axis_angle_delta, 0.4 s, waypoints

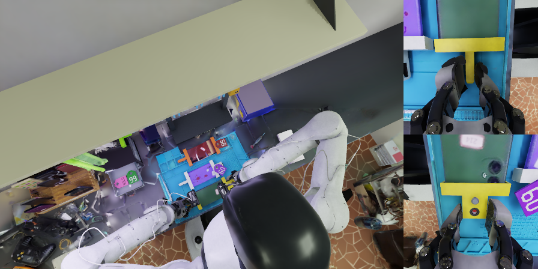R 202 -84 22, 0 30 -95, 100 2 1, 39. L 199 149 20, 0 -57 -82, -100 0 0, 13. Camera 190 89 1228, 24 -11 -96, -41 -91 0

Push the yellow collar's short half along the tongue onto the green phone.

right position: 0.0 0.3 -0.1; rotation: -0.92 0.20 -0.34 0.7; gripper: 2.2
left position: -0.1 0.0 0.0; rotation: -0.73 -0.11 -0.67 0.2; gripper: 0.0
